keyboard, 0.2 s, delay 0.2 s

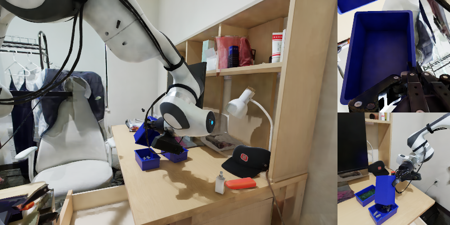R -99 187 730, -67 23 70, -72 -43 -55, 4. Camera 390, 0 16 99, 100 -2 0

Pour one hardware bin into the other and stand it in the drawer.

> a14 f1 s20 k11 q4 l5 x4
